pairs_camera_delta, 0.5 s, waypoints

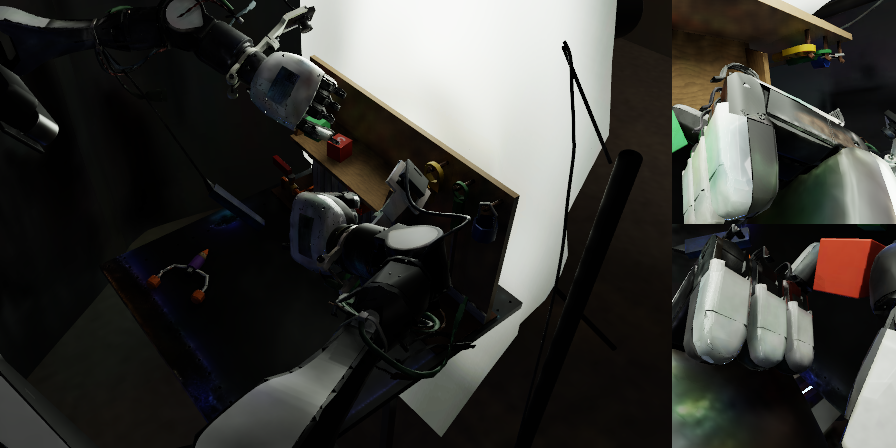R 34 27 850, 24 43 87, 83 37 -41, 28, tips 37 98 65, 38 43 71, 24 73 2, 39 70 -12, 51 69 -27. L -31 -149 983, 30 45 84, 76 42 -50, 28, tips 11 -101 87, 10 -47 88, 14 -77 23, 30 -77 13, 48 -76 3. Camera 775, 0 -75 -67

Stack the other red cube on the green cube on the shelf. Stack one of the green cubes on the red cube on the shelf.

R: position x=+0 y=+0 z=+0 rotation rx=+0.0 ry=-0.1 rz=+0.0 grip=-28 thumb thumb_x=+0 thumb_y=+0 thumb_z=+0 | L: position x=+23 y=-3 z=+12 rotation rx=-0.3 ry=-0.5 rz=+0.3 grip=-28
